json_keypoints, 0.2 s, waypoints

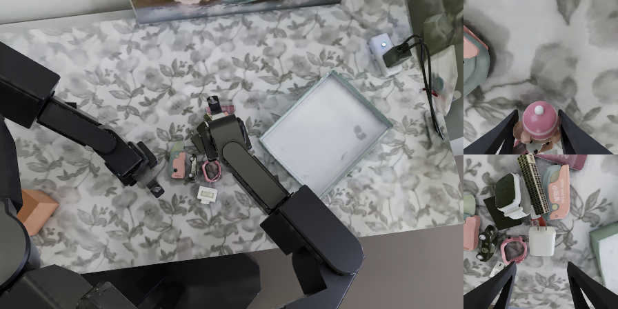R 396 97 93, 1 0 -100, 85 -52 1, 60. L 212 243 20, -1 0 -100, -99 12 1, 46. Camera 277 -22 947, 13 11 -99, 65 -76 0
{"right": {"points": [394.8, 97.5, 213.2, 361.5, 118.2, 93.0, 429.8, 76.6, 93.5]}, "left": {"points": [213.2, 242.7, 140.1, 179.6, 247.3, 20.4, 245.1, 239.3, 19.9]}}

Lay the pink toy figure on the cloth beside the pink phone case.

{"right": {"points": [396.2, 101.3, 183.6, 363.1, 122.0, 63.4, 431.3, 80.5, 63.9]}, "left": {"points": [211.7, 242.5, 139.6, 166.7, 248.2, 19.7, 256.3, 237.7, 19.5]}}
